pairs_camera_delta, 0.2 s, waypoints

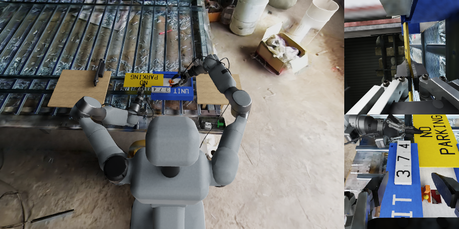R 1 -216 1291, -78 33 53, -1 -86 51, 70. L -204 -216 1378, 19 -84 51, -2 51 86, 3. Camera 1206, 3 -51 -86

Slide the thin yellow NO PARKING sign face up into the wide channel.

R: position x=+1 y=+0 z=+0 rotation rx=-0.3 ry=+0.2 rz=+0.2 grip=-1 | L: position x=+16 y=+2 z=+0 rotation rx=-0.1 ry=+0.1 rz=-0.6 grip=-3
